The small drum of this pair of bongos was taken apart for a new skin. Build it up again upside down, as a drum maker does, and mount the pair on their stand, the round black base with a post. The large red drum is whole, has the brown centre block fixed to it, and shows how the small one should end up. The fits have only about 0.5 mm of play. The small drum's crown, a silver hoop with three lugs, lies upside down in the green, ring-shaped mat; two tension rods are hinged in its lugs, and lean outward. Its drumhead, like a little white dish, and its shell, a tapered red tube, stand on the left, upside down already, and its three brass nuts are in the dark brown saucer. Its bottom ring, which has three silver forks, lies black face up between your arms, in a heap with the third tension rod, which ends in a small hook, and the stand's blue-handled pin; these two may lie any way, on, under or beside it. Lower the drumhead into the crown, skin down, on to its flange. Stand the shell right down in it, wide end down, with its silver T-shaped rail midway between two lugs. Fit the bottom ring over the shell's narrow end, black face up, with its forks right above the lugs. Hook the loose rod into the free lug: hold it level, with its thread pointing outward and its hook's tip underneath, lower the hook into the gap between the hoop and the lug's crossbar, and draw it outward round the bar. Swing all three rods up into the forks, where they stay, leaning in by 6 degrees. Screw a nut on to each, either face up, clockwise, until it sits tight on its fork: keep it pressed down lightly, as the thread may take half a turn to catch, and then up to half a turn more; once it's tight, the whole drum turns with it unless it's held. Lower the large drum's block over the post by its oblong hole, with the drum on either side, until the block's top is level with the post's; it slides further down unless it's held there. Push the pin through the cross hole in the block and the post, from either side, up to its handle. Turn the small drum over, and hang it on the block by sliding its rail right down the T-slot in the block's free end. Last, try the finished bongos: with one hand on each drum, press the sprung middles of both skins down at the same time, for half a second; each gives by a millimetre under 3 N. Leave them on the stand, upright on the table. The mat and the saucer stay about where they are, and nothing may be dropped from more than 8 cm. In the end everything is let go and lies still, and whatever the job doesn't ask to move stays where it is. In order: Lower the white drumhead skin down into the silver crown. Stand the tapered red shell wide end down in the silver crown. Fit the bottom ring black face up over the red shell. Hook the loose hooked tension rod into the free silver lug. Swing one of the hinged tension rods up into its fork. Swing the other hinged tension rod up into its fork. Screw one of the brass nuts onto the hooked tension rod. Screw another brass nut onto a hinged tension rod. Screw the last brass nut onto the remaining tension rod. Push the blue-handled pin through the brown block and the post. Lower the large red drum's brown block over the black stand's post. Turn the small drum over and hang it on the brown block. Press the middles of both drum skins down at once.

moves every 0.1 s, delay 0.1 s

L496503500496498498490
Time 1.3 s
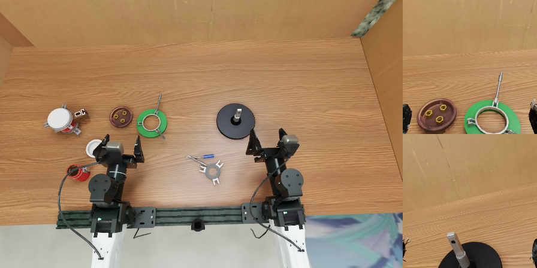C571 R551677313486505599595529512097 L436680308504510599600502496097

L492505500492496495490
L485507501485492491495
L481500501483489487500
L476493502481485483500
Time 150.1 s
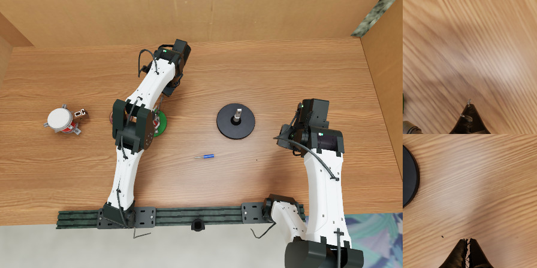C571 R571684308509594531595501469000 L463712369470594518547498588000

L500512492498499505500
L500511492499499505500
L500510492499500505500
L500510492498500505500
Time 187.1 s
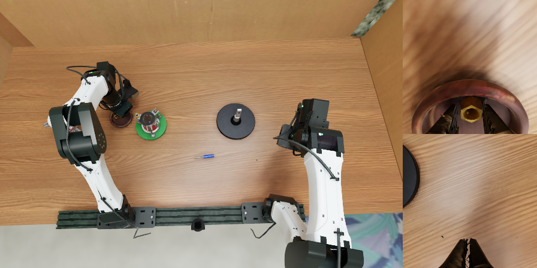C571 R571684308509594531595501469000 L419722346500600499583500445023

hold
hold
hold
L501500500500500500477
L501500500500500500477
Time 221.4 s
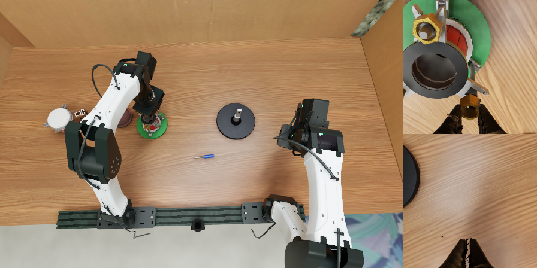C571 R571684308509594531595501469000 L457700339508600501545495589015

L504488500504499500490
L504488500504499500490
L503489500504499500490
L502491500503499500490
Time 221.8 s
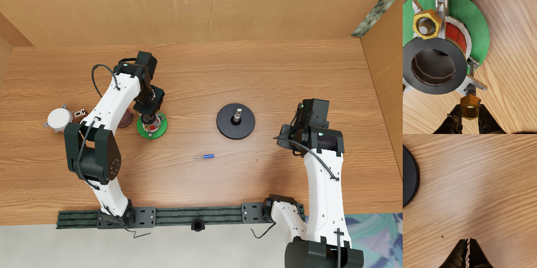C571 R571684308509594531595501469000 L458698339509600503544493589015

L500496500
hold
hold
hold
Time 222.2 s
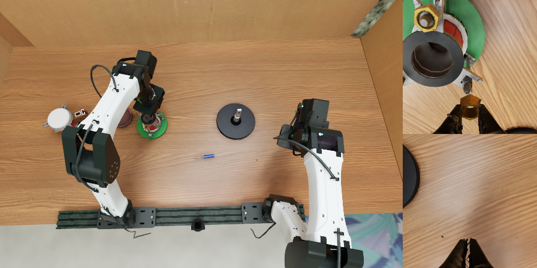C571 R571684308509594531595501469000 L458696339509599504544492590015

hold
L496502500
L494503500499500502490
L494502501
L495501501
L496501501
L496501501
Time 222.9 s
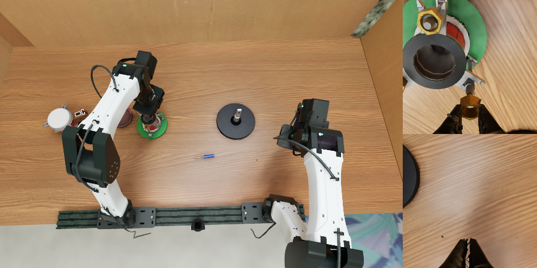C571 R571684308509594531595501469000 L458697338508600504544493590015

L496501501
L497501501
L498501501
L498501502
L499501502
L499501502
L499501502
L499501502
L499501502
L499501502
L500501502
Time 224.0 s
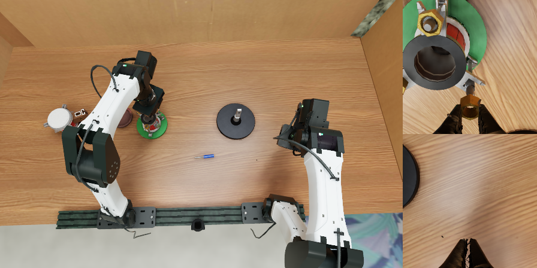C571 R571684308509594531595501469000 L458697339508600504544493589015

hold
hold
hold
hold
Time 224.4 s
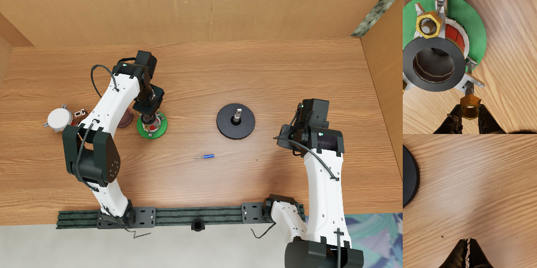C571 R571684308509594531595501469000 L458697339508600504544493589015

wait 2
L500504500498499500490
L500509499497499500490
L499512498496500501490
L499513497496499501490
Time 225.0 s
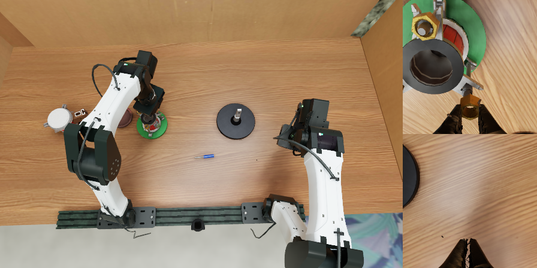C571 R571684308509594531595501469000 L458699339507600502544495590015

L499511497496499501490
L499509497497499500490
L499506498
L499507498498500500490
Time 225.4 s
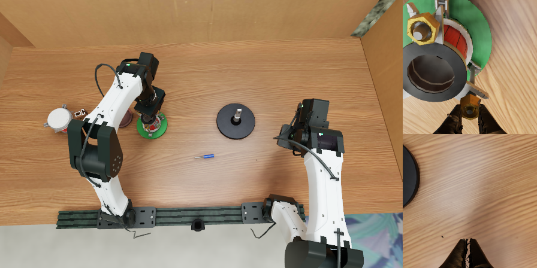C571 R571684308509594531595501469000 L458701339507600500544497590015

L499506497
L499506497
L499505497
L499504498
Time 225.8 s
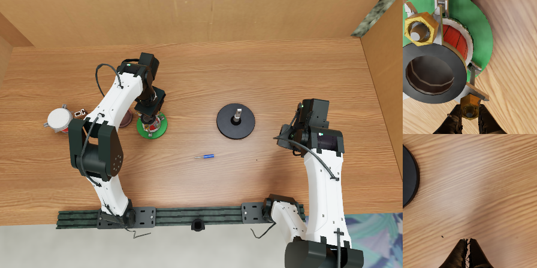C571 R571684308509594531595501469000 L458702339507600499544498590015

L499503498
L499503497
L499503498
L499503498
L499503497
L499503497
L499503497
L499503497
L499503497
L499503498500521501490
L499503498502542501490
L500503499504560500490
L500503500505569500490
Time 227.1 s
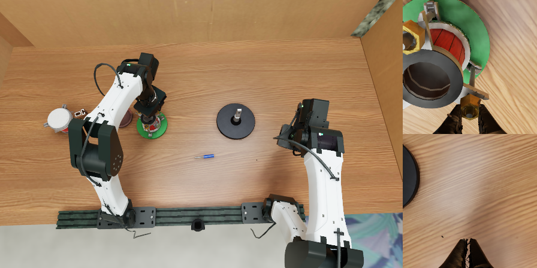C571 R571684308509594531595501469000 L457702339507600499568496573015

L500503499505573501490
L500503499505575501490
L500502499505576501490
L501502499505577501490
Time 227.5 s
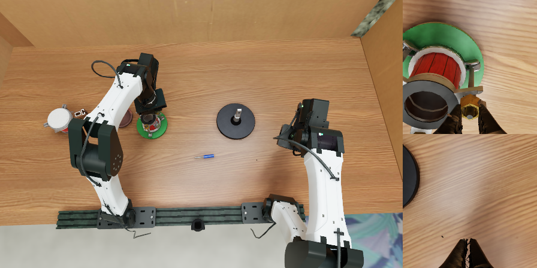C571 R571684308509594531595501469000 L457702338507600499599493511015

L501502500505577501490
L501502500505577500490
L502502500505577500490
L502502500505578500490
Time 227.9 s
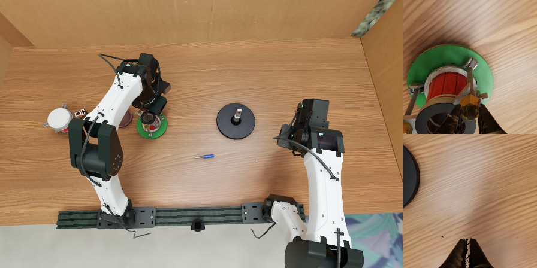C571 R571684308509594531595501469000 L456703339507600499580494441015

L502502500505578500490
L502502500505578500490
L502502499505578500490
L502502500506578500490
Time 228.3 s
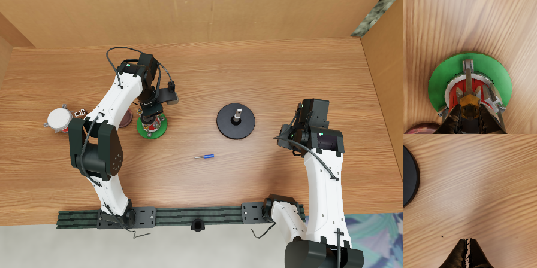C571 R571684308509594531595501469000 L456703339507600499520497402015

L502502499506578500490
L502501499505578500490
L502500499504557500490
L502499499503536500490
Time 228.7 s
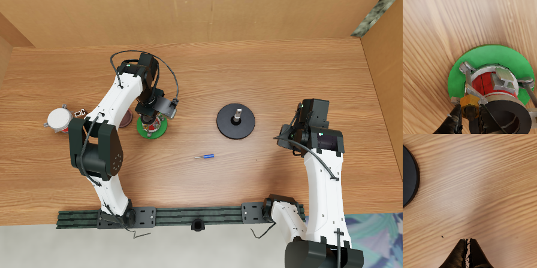C571 R571684308509594531595501469000 L457703339507600499451503413015

L502499500502519500514
L502499499501510500512
L502499499501506500510
L504497501501503499500
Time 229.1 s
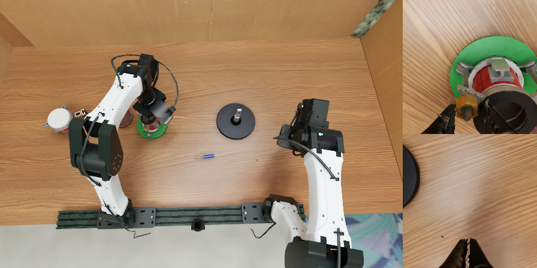C571 R571684308509594531595501469000 L456704339506600498439502421027

L504497501
L504496502
L504496502500481499500
L504497502498460499500
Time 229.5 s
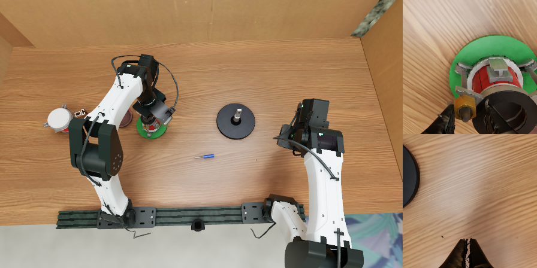C571 R571684308509594531595501469000 L456704339506600498439502421027

L504497502497443499500
L504497502497434499500
L504497502497430499500
L504497502496428499500
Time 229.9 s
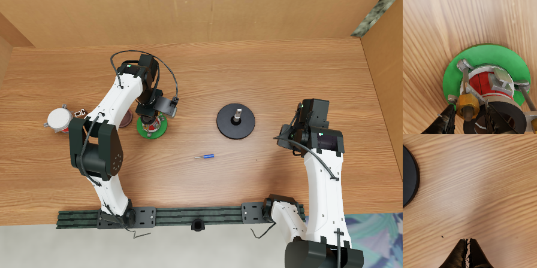C571 R571684308509594531595501469000 L456704339505600498490499400027

L504497501497447499500
L504497501499466499500
L504497502500482499500
L504497501500490499500
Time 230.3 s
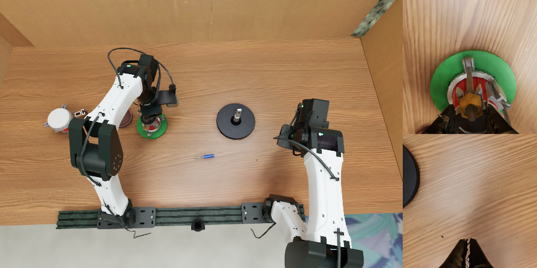C571 R571684308509594531595501469000 L456704339505600499531497405027

L504497501500494499500
L504497501500496499500
L503497501501497499500
L503497502
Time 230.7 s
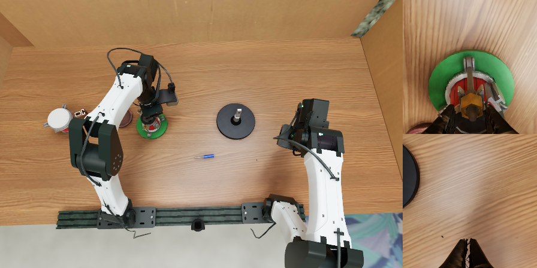C571 R571684308509594531595501469000 L456704339505600499536497407027

L502497501
L502497501
L502497501
L502497501
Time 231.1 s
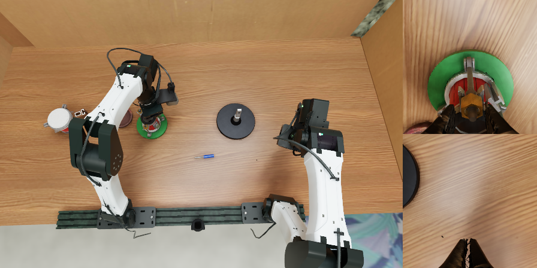C571 R571684308509594531595501469000 L456704338506600498537496407027

L502497501
L501497501
L501497501
L501497501
L501497501
L501497501
L501497501501501499473
L501497501501500499473
L500497501501500500485
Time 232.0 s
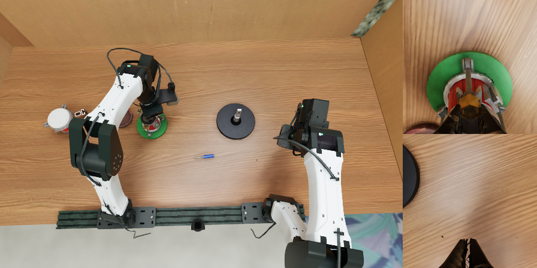C571 R571684308509594531595501469000 L456704338506600498537496407015

L500498501501500500485
L500498501501500500485
L500498501
L500498501
L500498501
L500498501
L500498501
L500498501
L500498501
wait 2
L500500501501514500490
L500500501502527500490
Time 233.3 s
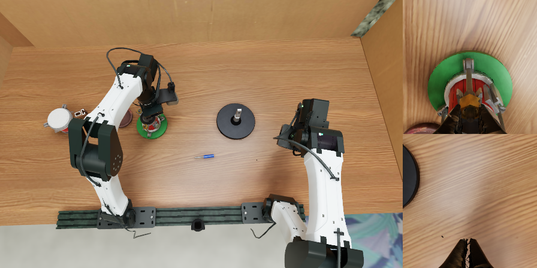C571 R571684308509594531595501469000 L456703339506600499535497407015

L500501500503538500490
L500501500503543500490
L500501500502533500490
L500501500501521500490
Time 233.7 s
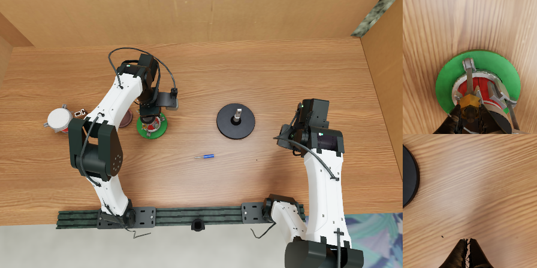C571 R571684308509594531595501469000 L456703339506600499502499400015

L501501501501511500490
L501501501501507500490
L500501501500505500490
L500501501500504500490
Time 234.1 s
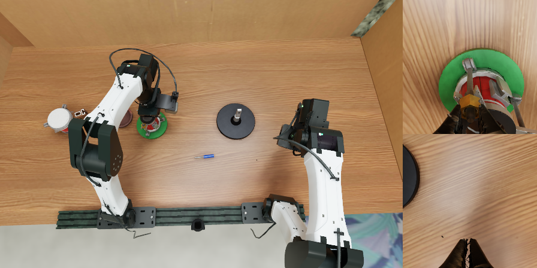C571 R571684308509594531595501469000 L456703339506600499494499400015

hold
hold
hold
hold
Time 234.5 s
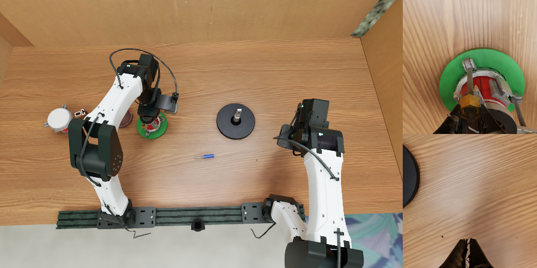C571 R571684308509594531595501469000 L456703339506600499491499400015

R494501501500496499532 L500501501500499500519
R488503501500491499532 L500501501500499500519
R478507501499482499519 L500487504501499499515
R471511500499474498500 L499475503501498499500
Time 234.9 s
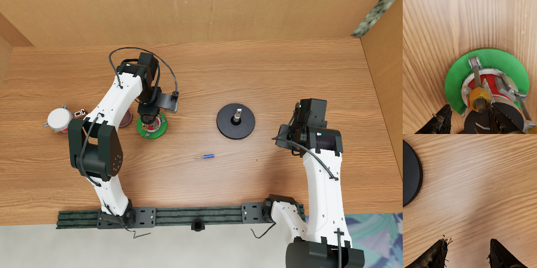C571 R568685308508594532597500476031 L457701340507600501490502400033

R462515498499466498500 L486468501502496498500
R455516497499461499500 L473469497501494497500
R451517497499457499500 L448483490500491495500
R450517497500456500500 L430495488500488493500
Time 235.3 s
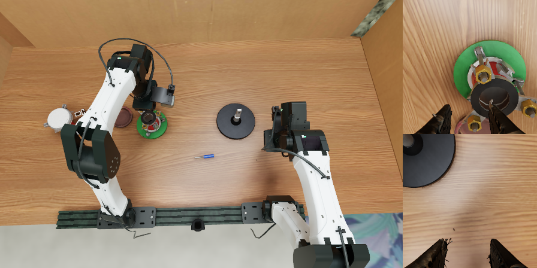C571 R555689308498595532599498513031 L451691342510599506494506400033

R450519496500455500500 L420505483498487492540
R450521495499455499500 L422511481496488491540
R450522494499455499500 L427512482496490490540
R450521494500455500500 L430511482497490488525
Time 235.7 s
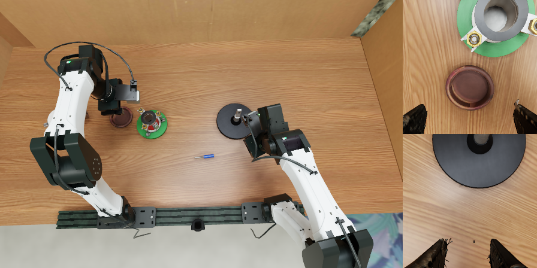C571 R539694308485594530582496557031 L422689340515598511512509401083

R450521493500455500500 L430511484498490487513
R450521492501454500500 L430510489499490487500
R451521492501454501500 L430511491500490487500
R451521491502454501500 L430511492500490487500
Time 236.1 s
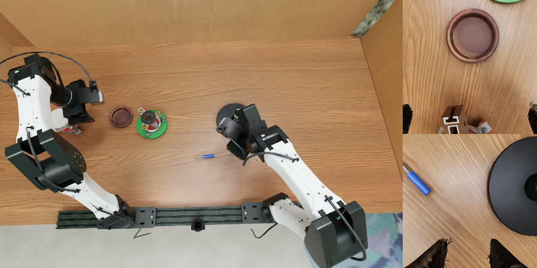C571 R523700308473594522549493587031 L396688336522596516527510404096

R453520491502456502500 L434511493501491487500
R454517492503458503500 L438512494501491488500
R460515495503463504500 L450517495501493488500
R463513498503467504500 L459522496501493489500
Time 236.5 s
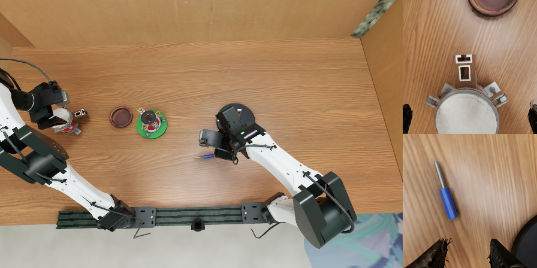C571 R511708306466594510509492599031 L373687334528593522539510408096

R474514499503478504500 L477530497500496491500
R482517499502486504500 L491534498499498493500
R491511497500493503500 L500528497497499494500
R497510491497495501500 L505525494495498492500
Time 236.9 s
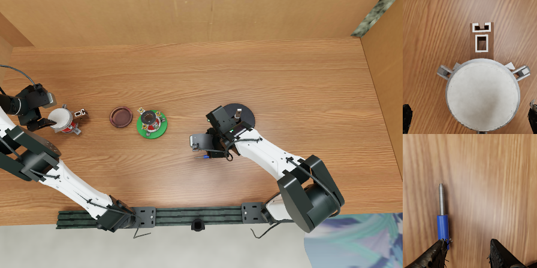C571 R505712308462592509492487599031 L365691335529592527540514410096

R498507491497497500500 L507523492494498492500
R498506492497497501500 L506523492494498492500
R498506492497498501500 L506523492494498492500
R498506492497498501500 L506523492494498492500
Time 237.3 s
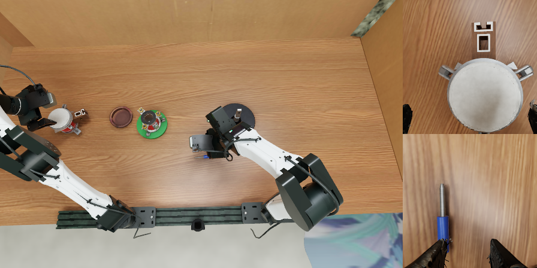C571 R505713307462592508491488599031 L365692335529592526540513409096

R498505493497498500500 L505521493495498493500
R498503496 L503513495497498495500
R499501498 L500504497499498498500
L499500498
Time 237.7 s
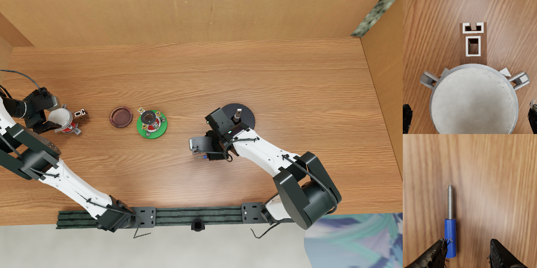C571 R504714305462592505489490599031 L367697334535591523541507409096

hold
L500498499
L499496501
L499496501
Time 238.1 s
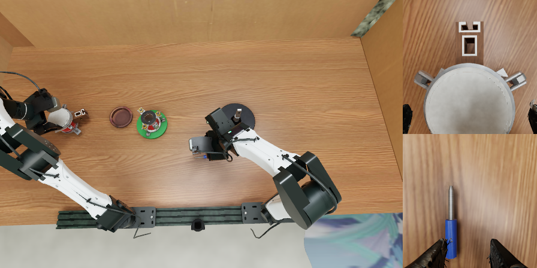C571 R504714305461592505489490599031 L367698333536591522542506409096

L499496501
L499496501
L499496501
L499496501
L499496501
R501500500 L495496502502499502500
R502500500500501499500 L491496504503498503500
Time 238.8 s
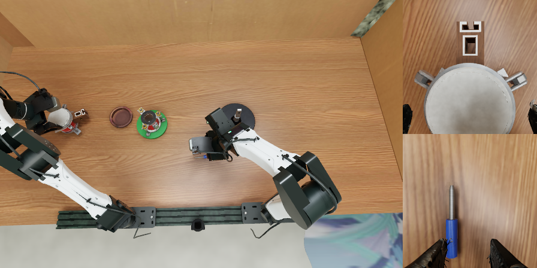C571 R504714305462592504489491599031 L367698333535591523543506410096

R504508497497501497500 L492505503501498501500
R505516495495501496500 L496514501498499498500
R506521494493501495500 L499520500497499496500
R506521494493501495500 L500524500496500496500
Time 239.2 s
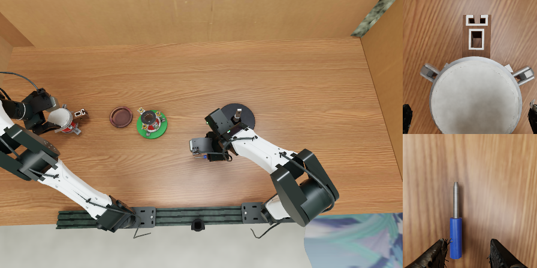C571 R505718304465594500489496599031 L365699333534591524544507410096

R505518495494501495500 L500523500496500496500
R505516495495501496500 L500520500497500496500
R503511497497501497500 L500515500498500497500
R503507498 L499512500
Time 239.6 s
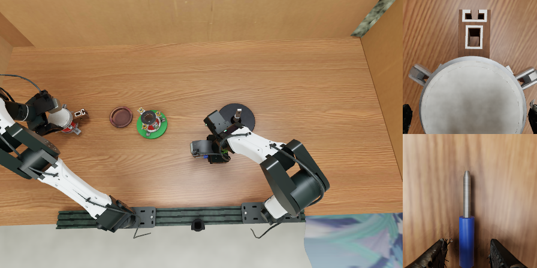C571 R507723302469595494489502599031 L366702333536591522544504410096

R502504499 L499511500
R502503500 L499511500
R502503500 L500511500
R502504500 L500511501
R502503500 L500509500
